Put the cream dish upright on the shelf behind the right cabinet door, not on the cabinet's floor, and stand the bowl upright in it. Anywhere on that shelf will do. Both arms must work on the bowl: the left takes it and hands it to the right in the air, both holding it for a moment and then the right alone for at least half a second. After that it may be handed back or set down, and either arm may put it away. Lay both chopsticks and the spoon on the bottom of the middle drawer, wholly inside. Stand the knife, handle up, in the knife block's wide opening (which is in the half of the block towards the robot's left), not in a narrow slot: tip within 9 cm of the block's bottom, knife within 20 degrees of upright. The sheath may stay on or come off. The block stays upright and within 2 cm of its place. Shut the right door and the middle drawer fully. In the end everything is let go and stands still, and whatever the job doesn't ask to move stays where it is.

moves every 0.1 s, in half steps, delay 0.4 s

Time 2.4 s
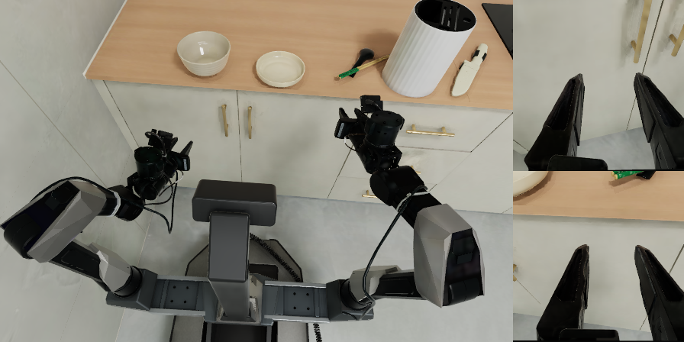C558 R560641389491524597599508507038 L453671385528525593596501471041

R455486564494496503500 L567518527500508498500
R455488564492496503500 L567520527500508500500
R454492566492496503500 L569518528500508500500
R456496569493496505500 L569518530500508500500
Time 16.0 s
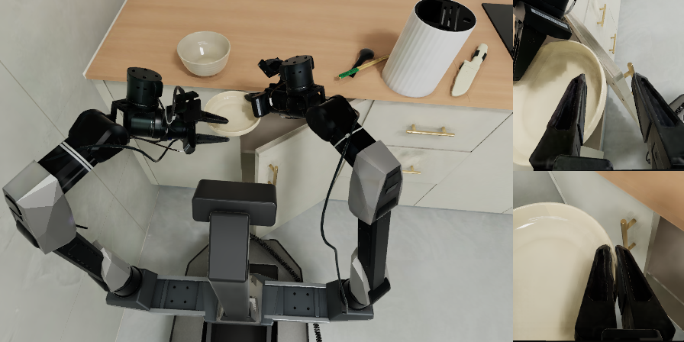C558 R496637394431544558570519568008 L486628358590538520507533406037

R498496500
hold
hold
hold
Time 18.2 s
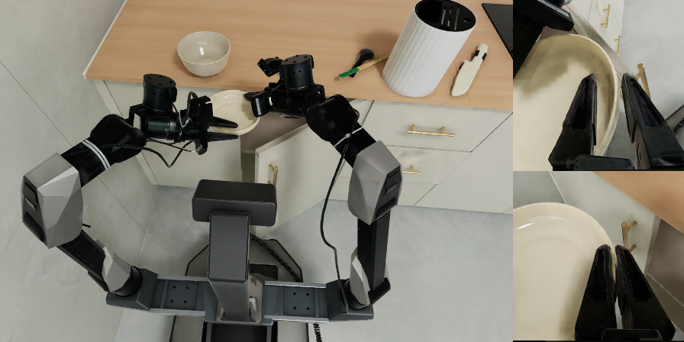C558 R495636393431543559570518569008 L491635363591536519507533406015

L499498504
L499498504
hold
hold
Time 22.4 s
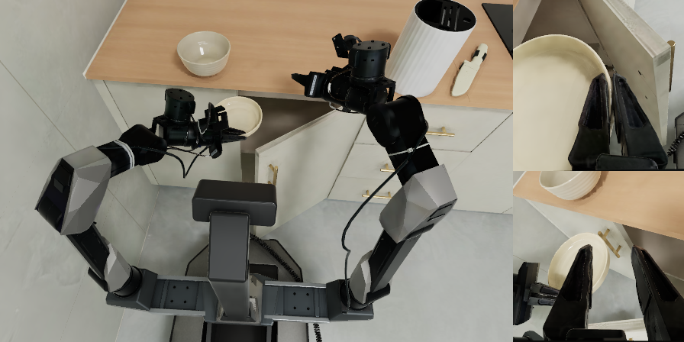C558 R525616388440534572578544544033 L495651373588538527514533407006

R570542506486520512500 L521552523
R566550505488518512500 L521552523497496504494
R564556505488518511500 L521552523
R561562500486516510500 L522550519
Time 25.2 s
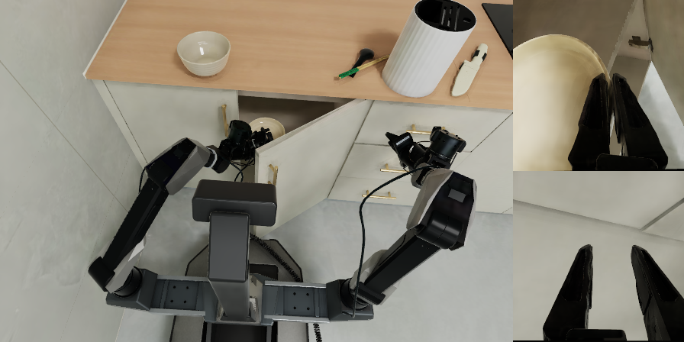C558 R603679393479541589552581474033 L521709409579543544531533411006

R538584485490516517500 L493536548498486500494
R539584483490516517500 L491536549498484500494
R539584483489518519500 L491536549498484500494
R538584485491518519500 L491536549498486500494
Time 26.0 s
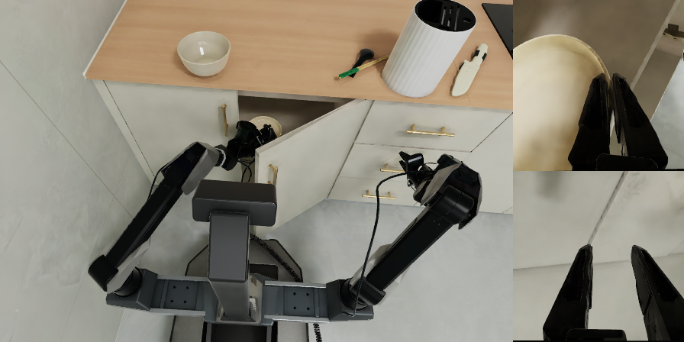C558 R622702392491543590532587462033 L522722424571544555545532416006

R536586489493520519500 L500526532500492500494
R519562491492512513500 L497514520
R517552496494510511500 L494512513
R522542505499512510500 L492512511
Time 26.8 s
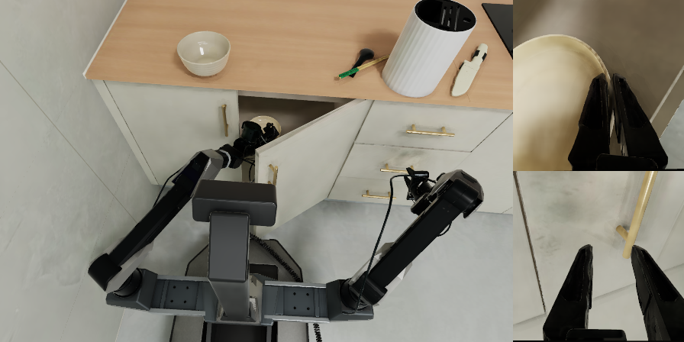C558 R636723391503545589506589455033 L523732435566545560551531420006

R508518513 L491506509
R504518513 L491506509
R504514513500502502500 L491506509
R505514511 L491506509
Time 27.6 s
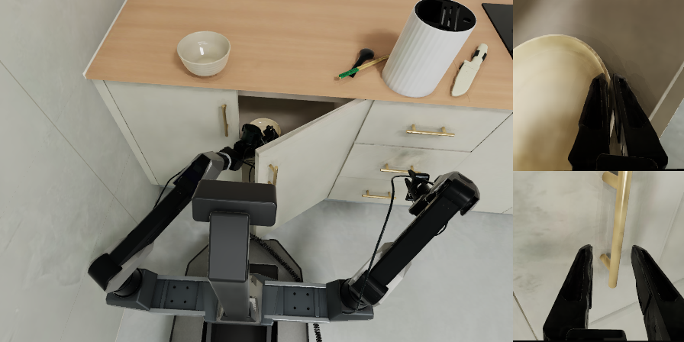C558 R641731394506545589498590455033 L523735435566545560551531420006

L489512507498496502518
L489514505
L488518502
L490516503
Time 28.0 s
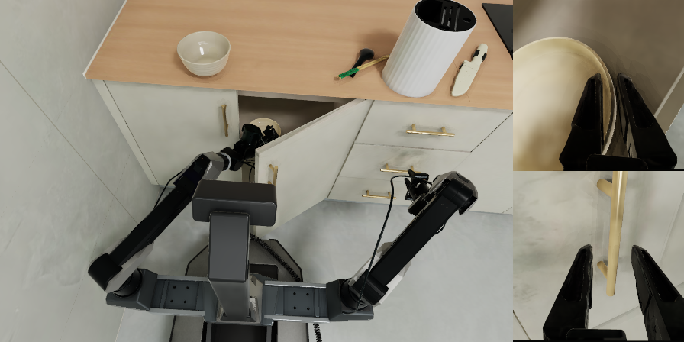C558 R642733395507545589497590456033 L523735435566544561552532421013

L494512501
L496508499
L498508498
hold
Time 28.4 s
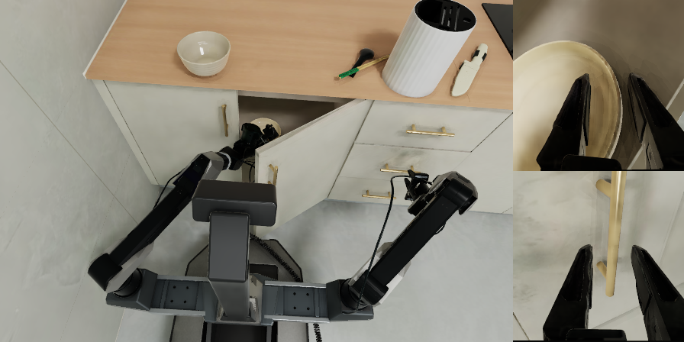C558 R642733395507545589497589455033 L523734436566543562553532421031

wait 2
R500506514 L500478486
R500514526 L498454473
R500520532 L498434459502502500506
R500524532 L501424448504502499506
R500524532 L498434443
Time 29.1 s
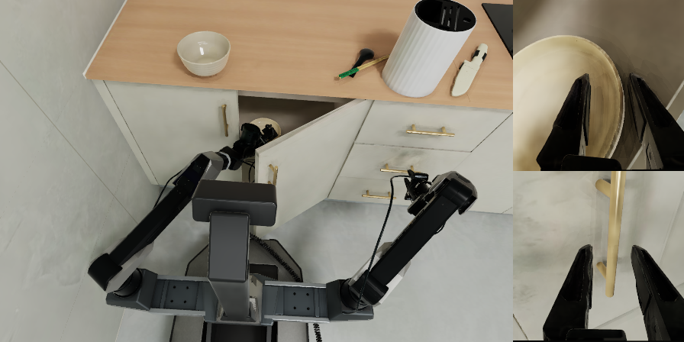C558 R642733396508545589497589455033 L522735436565544562553532421031

R500524532 L491440448
R500516518 L483434461498500502500
R499508506 L480426467
R500502500498500502467 L480422469502500500500
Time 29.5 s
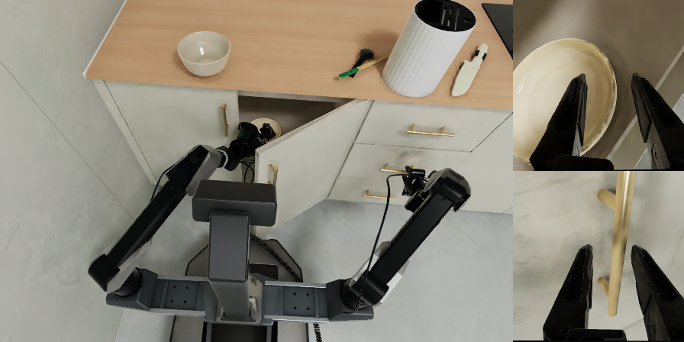C558 R643736402508544589497590456033 L519725429564544563554532422037

R500500500498500502467 L478426471
R500498502500500500483 L477430475500500502500
R500500500500500500490 L475428476
R500500500500500500490 L475424478502498500500
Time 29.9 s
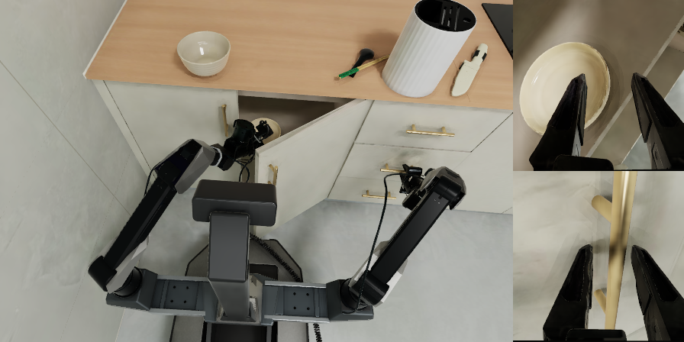C558 R643739405508545589497589455025 L515714422563546562554532422037

R500498500500500500490 L472424480
L470426484
L470428484
R497500477 L470426484502500500500
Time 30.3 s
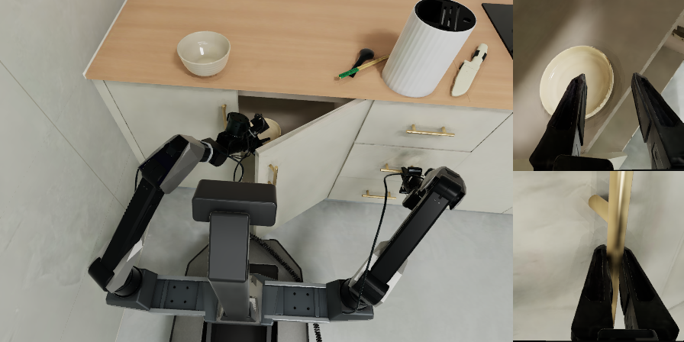C558 R643739405507545589496589455011 L511701417563547562554532422037

R496500453498500500490 L470426482504500499500
R493500432 L470424484
R493500420496500501490 L470426484
R493500422 L470426486504498499500
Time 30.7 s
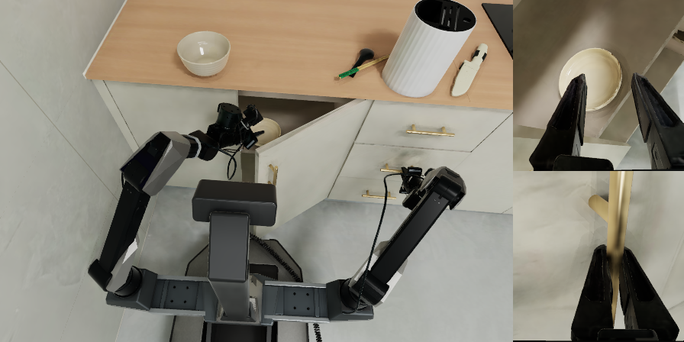C558 R643739405507545589496589455011 L505688414561547564555532423037

R492500424496502501490 L470424486505498497500
R494500425496502501490 L468420485506500497500
R495500423494502501490 L467418487506500497500
R495500423494502501490 L467420487506500497500
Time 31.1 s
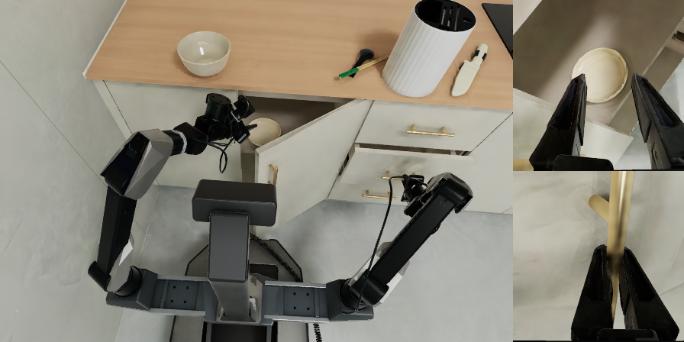C558 R642739395507546589497589454011 L499677411561547564556533424037

R495498423 L467420487507500495500
R494500425 L465422489507498495500
R494500425496504501490 L465422491507498495500
R494500425496504501490 L465424491506500497500
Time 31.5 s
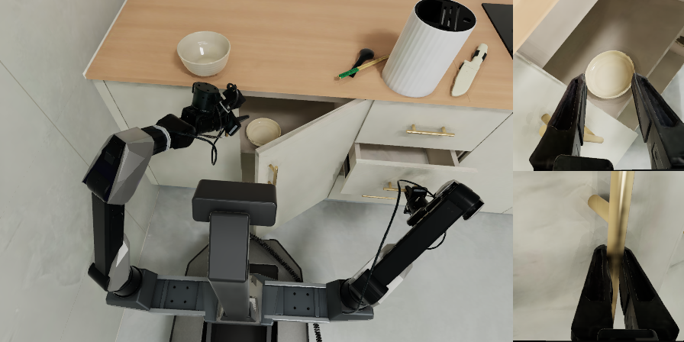C558 R641739383506548588497588452011 L493664408560545566557534425037

R495500423494504501490 L463424493508500497500
R495500423494504501490 L460424495509498495500
R495500423496504501490 L458424496509498493500
R496498425496504501490 L459426502509498493500
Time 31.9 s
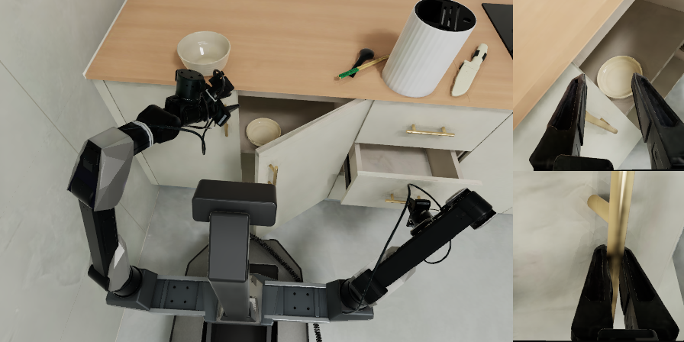C558 R639739371506549587497587451011 L486651407560542568559534427037

R496498425496506501490 L460428509509496495500
R499498449496506499490 L475452505506498497500
R498498453496506499490 L490462517506500497500
R498498453 L496468528505500497500
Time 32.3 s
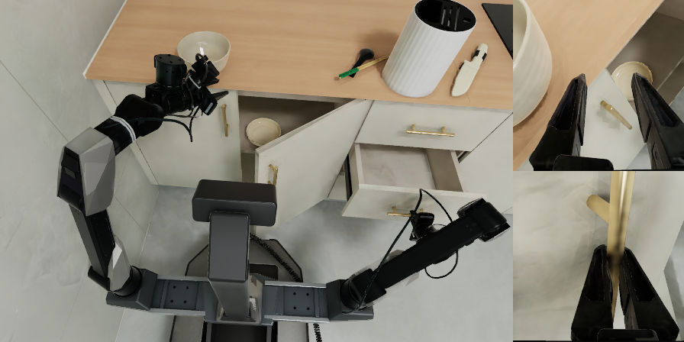C558 R638739358505551586497586449011 L479638406560538570561535429037

R499498449 L495472534505498497500
R500498458 L502486529
R501498466496504499490 L511494522
R500498470496504499490 L514498518
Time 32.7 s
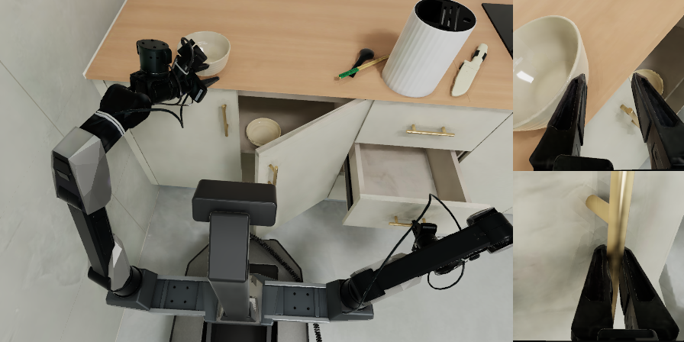C558 R638740350505552585496585448011 L474629409560533573563537432037

R502498474 L512500516
R499498480 L511498512
R501498480 L511498510
R501498480 L513498510502500500500
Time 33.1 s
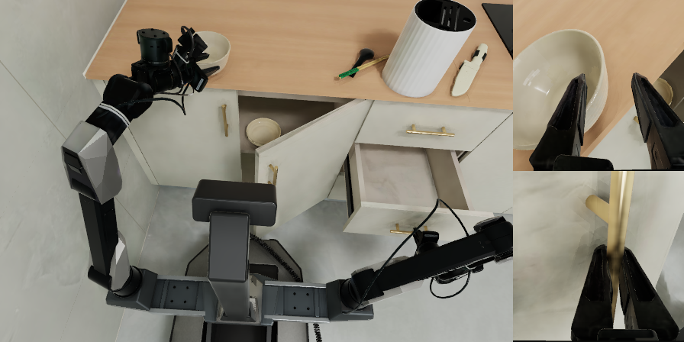C558 R637740343505553585496585447011 L474626414559532574565537433037

R500498482 L512498512
R502498488 L509500505
R501498492 L506498499
R501498494 L505496497
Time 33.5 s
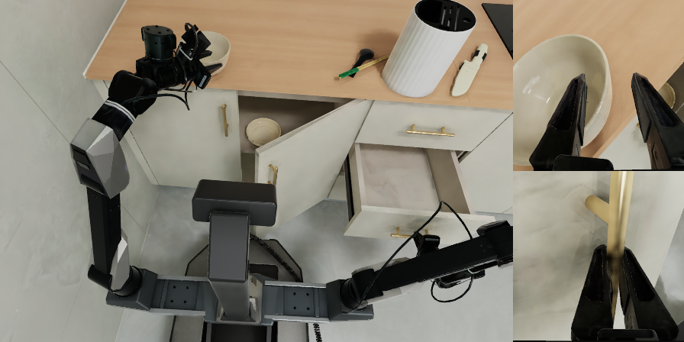C558 R637740340506554584496584446011 L476626417559532574565537433037

R501498496 L505496495
R501498494 L505496495
R501498494 L505496495
R503498496 L505496497
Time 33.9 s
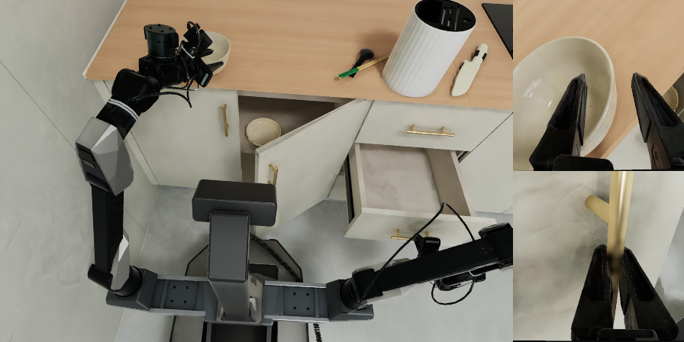C558 R637740339506554584496584446011 L476627419558531575565537434037

hold
hold
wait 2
L503512508500504500500
L504520515
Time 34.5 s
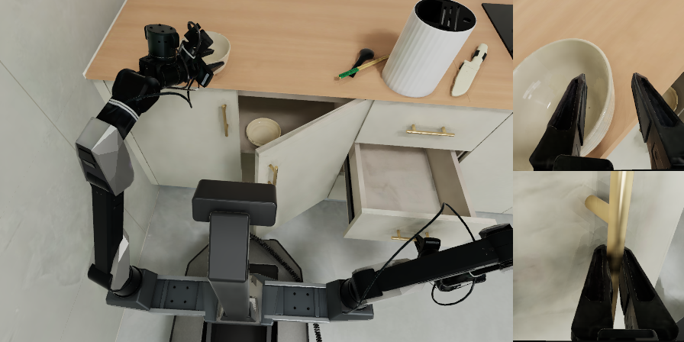C558 R637740338506554584496584446011 L477626419559531575565537434037

L501526518498504502500
L500524514
L496520516
L496514514500502502500
L496512514
L496516516498502502500
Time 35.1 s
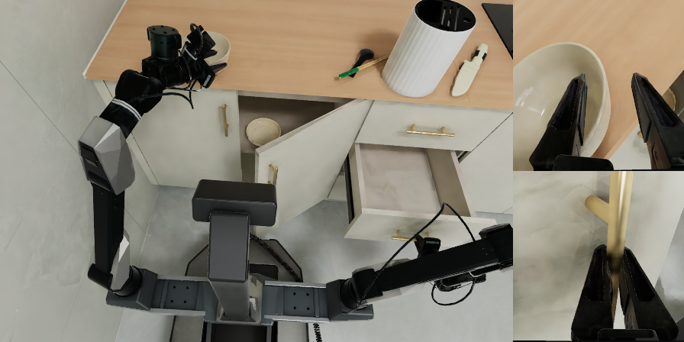C558 R637740338506554584496584446011 L479629420561531573562538431037

L496518516
L496516514
R500500498500502500520 L495510509498500502463
R500500498500502500520 L495506507498500502463
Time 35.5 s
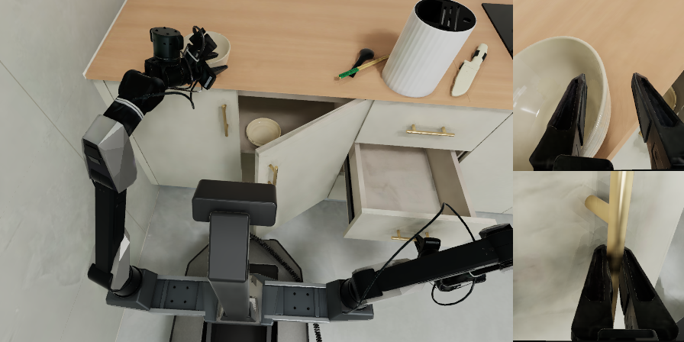C558 R637740338506554584496584446011 L479631421562533572561538430037

R498500502498498500514 L495506507498500500479
R491504505 L495508505500500500492
R494502503 L495508505500500500492
R498502502 L495504505500500500492
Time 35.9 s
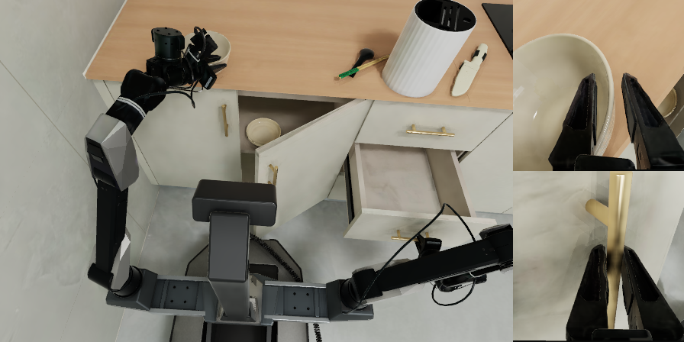C558 R637739338507554584495584446015 L479633423562533571560538430022

L495504505
L495504505
L497506504
L497504504
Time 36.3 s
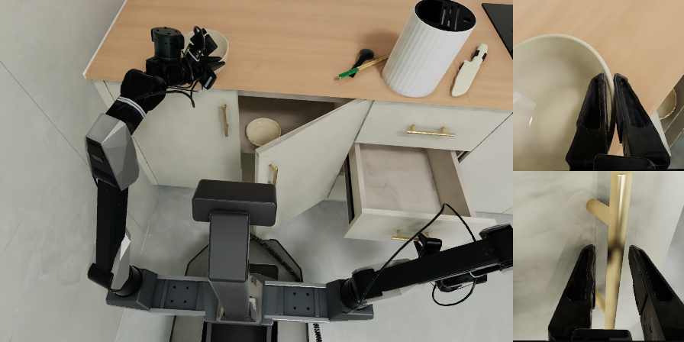C558 R637739338508554584495584446029 L479633423563533571560538429008

L498504502
L498504502
hold
hold
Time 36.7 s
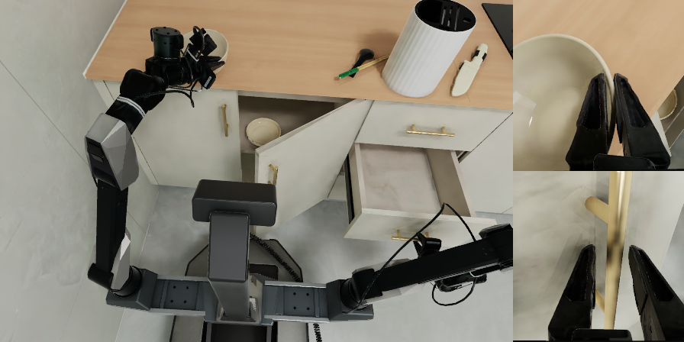C558 R637739338507555584495584446029 L479632423563533571560538429008

hold
hold
hold
hold
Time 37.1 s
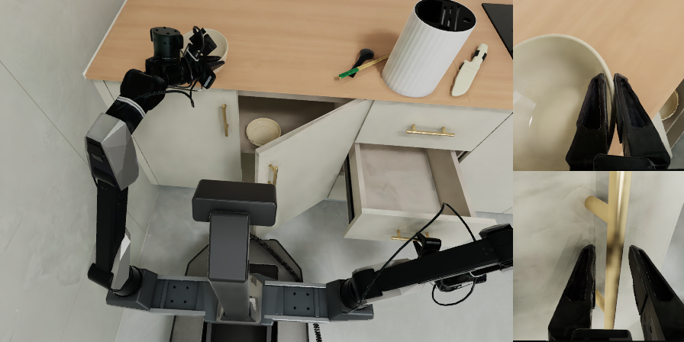C558 R637739338507555584495584446029 L479633423563532571560538430008

R497482479500500500508 L495488495500500498492
R494462457500500498508 L491474491503500496492
R493438465501500494500 L488462484505500495492
R488426486501494490500 L488456482507500495492
R476424501500488486500 L489442480509500493492
R473426504500486486500 L491436479511502491492
R483452504499492490500 L496438483515502492492
R485458504499492490500 L500442484515502494492
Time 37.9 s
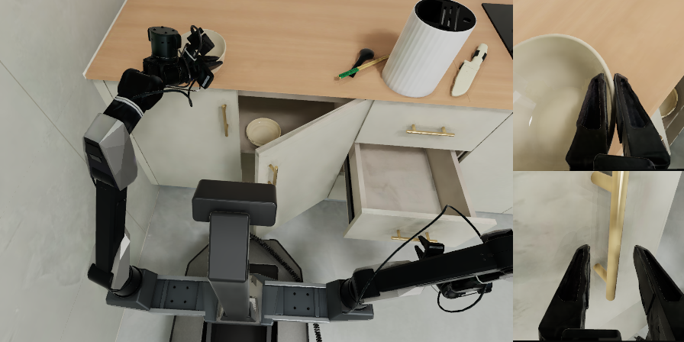C558 R634733332505556583497583444036 L477632423562534571561537429008

R477462505499490490500 L502446484515504494492
R477458505499490490500 L504448486515504494492
R487474504501494494500 L504450488513502494492
R492478503501496494500 L502450488515502494492
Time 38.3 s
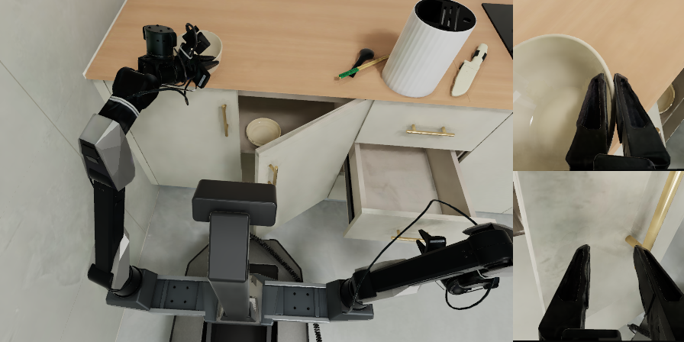C558 R629722333502556583507583444036 L475631422562534571562535429008

R487480504501494494500 L504458488511502495492
R487478504501494494500 L503478490506502497492
R492482503 L503494496
R492484503501498496500
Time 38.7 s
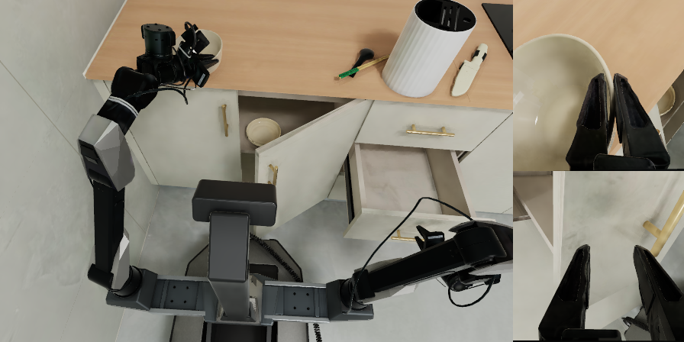C558 R625716333500556583514582444036 L475629421562532571562536430008

R492484503501496496500
R490486503
R494486503499496496500
R496490501
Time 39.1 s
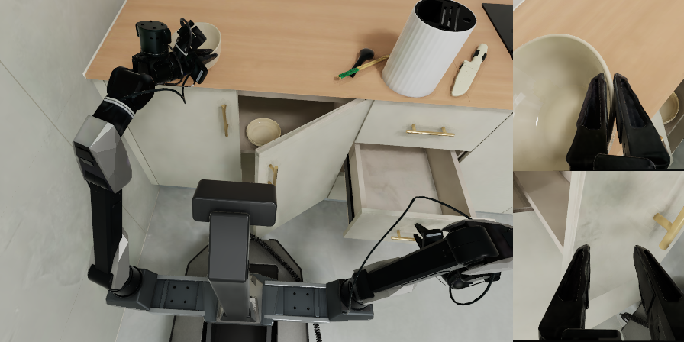C558 R623713334498556583518582445036 L475625420563528572562538431008

R500494500
hold
hold
hold
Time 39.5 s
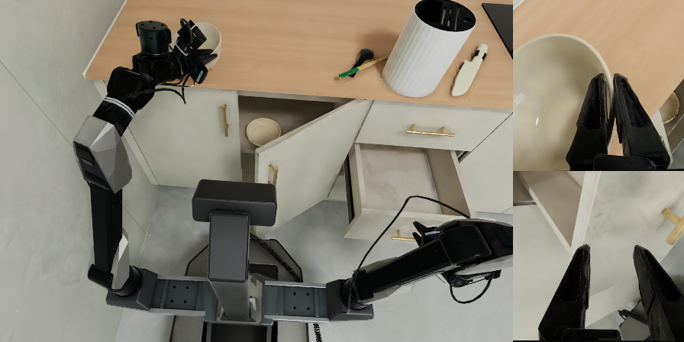C558 R621711335497557582521581445036 L475625420563528572562538431008

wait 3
R481476505501494496500
R464454509501486492500
R458438514502482486500
R459436517502482484500
R457436518502482482500
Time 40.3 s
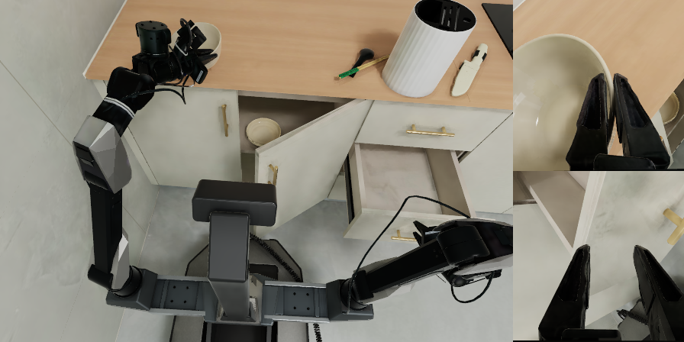C558 R621710335497557582521581445036 L475625420563528572562538431008

R457436518502482484500
R457436520504482486500
R457438520504482486500
R457438522504482486500
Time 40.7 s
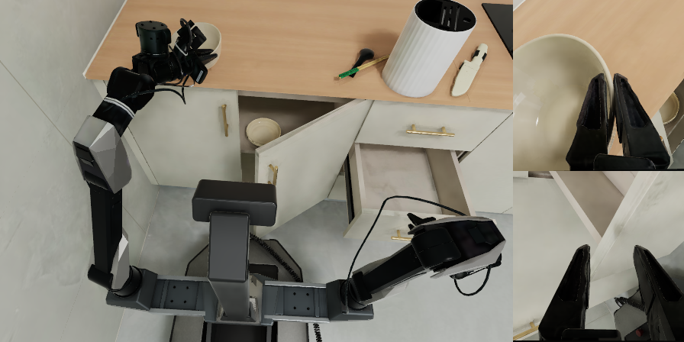C558 R612699337491557582533579449036 L475625420563528572562538431008

R456438524506482489500
R456438524506482489500 L494498485498502502493
R456440524506482489500 L488494470498504502493
R456438526508482489500 L492492458500508502493
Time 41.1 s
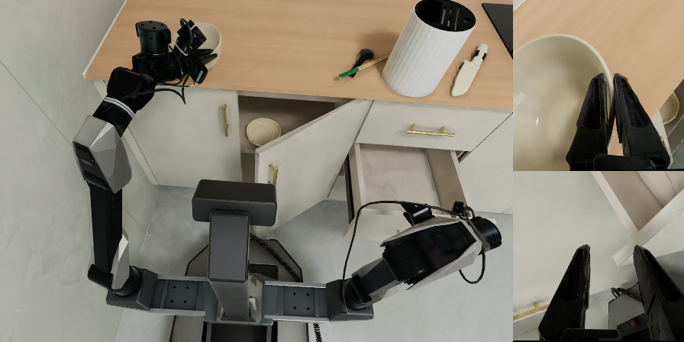C558 R604688341485557581545577455036 L475625420563528572562538431008

R456438526507484491500 L496492455500510502493
R456440526507484491500 L504498458497512504493
R456440526508482489500 L512504459497514506493
R454442528507482491500 L518508460497516506493
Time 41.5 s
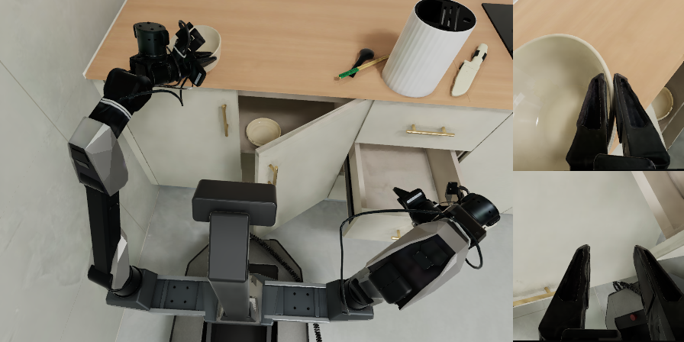C558 R596677345480556581554575461036 L474625417564529571561537430008

R454442528509482493500 L518508460495514503493
R453442530509482491500 L518506460495514503493
R453442530509482491500 L520506460497516506493
R451442530509480493500 L522506461497514506493
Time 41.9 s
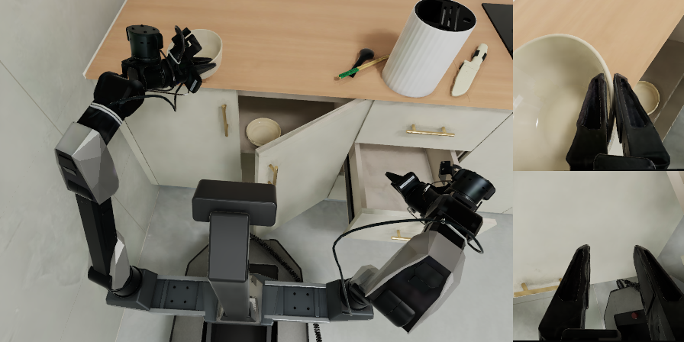C558 R587665351475554580563573471036 L476623408571531564552538424008

R451446530509482493500 L522506461497514504493
R451450532509482495500 L522504459497516504493
R449450531509480495500 L520506460497514506493
R449450533509482493500 L519508462497514506493
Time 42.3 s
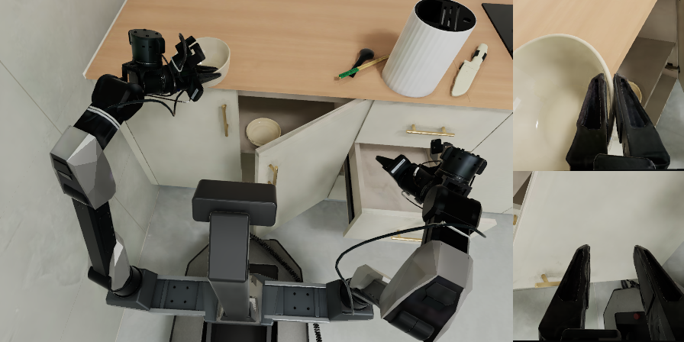C558 R578653357469551580569570483036 L479624400576534556543538418008

R447454531507482493500 L520504460499514504493
R444456529507480493500 L518504458499514504493
R443458530509480493500 L518506456497514504493
R439460530509480493500 L518510458497514504493
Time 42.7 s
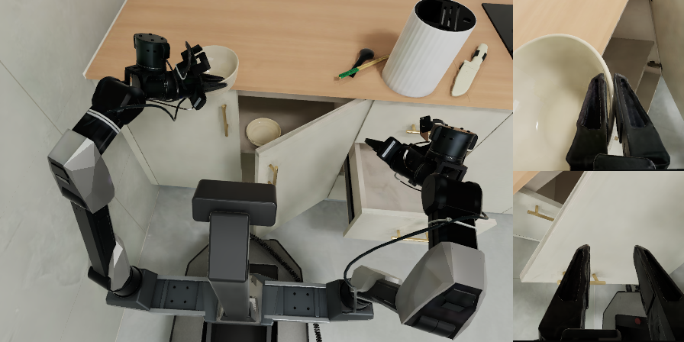C558 R569642362462547580574567496036 L483625392580537547534538414008

R438464528509480491500 L518510460497514504493
R434468525509478491500 L518510460497512506493
R432470525510476489500 L516510458497512506493
R430474525510478489500 L516510458497512504493
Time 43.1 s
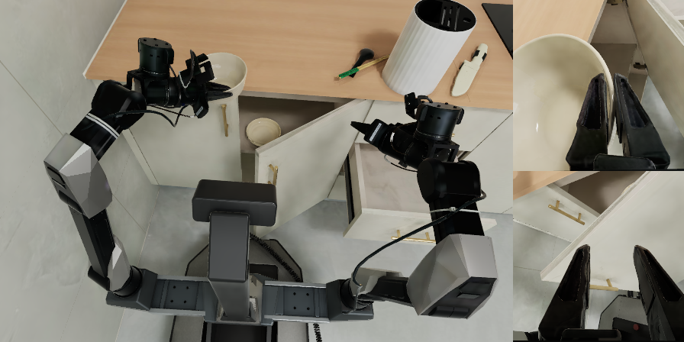C558 R559633367455544578578562510036 L487625384584538539525538411008

R428478524512478489500 L516508458497512504493
R424484522512476489500 L516508458499514504493
R424486522512478489500 L516510456499514504493
R424492522510478487500 L516512458497512506493
